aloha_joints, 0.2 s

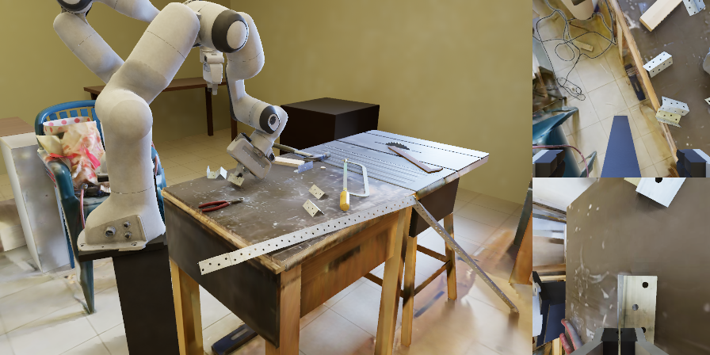R joints 11 38 22 -114 -5 106 -30, 353 -28 48, -65 -26 -71, 66 27 -70, 1. L joints 0 -37 1 -158 0 119 45, 330 282 309, -3 -1 -100, 1 -100 1, 78. Camera 42 -1251 521, 30 88 -36, 95 -32 0
[-0.001, -0.652, 0.014, -2.757, -0.003, 2.082, 0.788, 1.00, 0.194, 0.669, 0.378, -1.998, -0.085, 1.858, -0.524, 0.02]

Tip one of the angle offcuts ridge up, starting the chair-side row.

[-0.001, -0.652, 0.014, -2.757, -0.003, 2.082, 0.788, 1.00, 0.209, 0.738, 0.361, -1.947, -0.106, 1.866, -0.523, 0.00]
